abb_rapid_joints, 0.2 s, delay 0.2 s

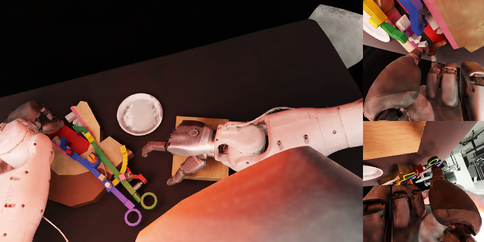R joints 73 -36 -19 99 -100 -26 -9, 354 48 93, -5 61 -79, -92 -34 -21, 79, tips -66 -47 199, -65 -141 200, -28 -77 96, -8 -81 89, 9 -88 81. L joints 50 -40 42 66 -107 15 -28, 595 281 51, 15 -24 -96, 79 61 -3, 11, tips -49 83 191, -48 103 192, -29 79 95, -10 81 92, 9 87 82. Camera 186 62 801, 34 -14 -93, -37 -93 0
T_ROB_R: MoveAbsJ [72.6,-36.2,-19.1,99.2,-100.0,-26.3,-9.3], vmax, fine, tool0;
T_ROB_R: g_MoveTo 79.0;
T_ROB_R: Set_thumb [-65.9,-47.0,198.8];
T_ROB_R: Set_index [-64.6,-141.4,200.0];
T_ROB_R: Set_middle [-28.1,-76.8,96.2];
T_ROB_R: Set_ring [-8.0,-81.2,89.4];
T_ROB_R: Set_little [9.5,-88.5,80.7];
T_ROB_L: MoveAbsJ [50.1,-39.5,42.4,65.7,-106.9,15.2,-27.7], vmax, fine, tool0;
T_ROB_L: g_MoveTo 11.2;
T_ROB_L: Set_thumb [-48.6,82.9,191.0];
T_ROB_L: Set_index [-48.1,103.3,191.8];
T_ROB_L: Set_middle [-28.7,78.7,95.4];
T_ROB_L: Set_ring [-9.7,80.8,91.6];
T_ROB_L: Set_little [8.8,87.5,81.6];

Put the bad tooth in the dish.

T_ROB_R: MoveAbsJ [78.3,-53.3,-19.3,110.0,-97.7,-22.8,-1.4], vmax, fine, tool0;
T_ROB_R: g_MoveTo 81.1;
T_ROB_R: Set_thumb [-65.8,-47.5,198.8];
T_ROB_R: Set_index [-64.2,-140.5,200.1];
T_ROB_R: Set_middle [-28.0,-76.6,96.3];
T_ROB_L: MoveAbsJ [50.7,-42.2,44.0,74.1,-104.6,19.7,-32.1], vmax, fine, tool0;
T_ROB_L: g_MoveTo 0.0;
T_ROB_L: Set_middle [-28.7,78.7,95.3];
